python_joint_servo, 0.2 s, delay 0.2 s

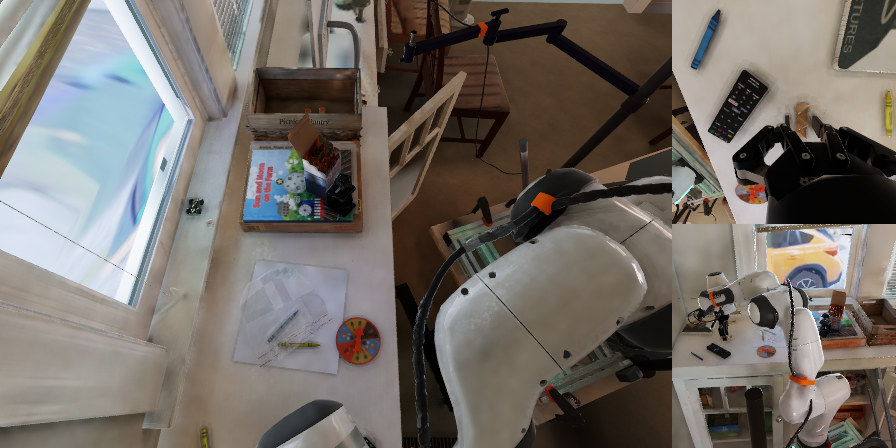R joints 3 28 11 -89 -6 116 129, 670 137 20, -1 0 -100, 90 -43 -1, 44. Camera 555 57 744, -15 -42 -89, -94 33 0
arm.servo_j([0.051, 0.487, 0.184, -1.559, -0.107, 2.033, 2.258])
arm.gripper.move(0.044)

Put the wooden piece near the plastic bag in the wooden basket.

arm.servo_j([0.046, 0.484, 0.187, -1.573, -0.103, 2.049, 2.237])
arm.gripper.move(0.003)
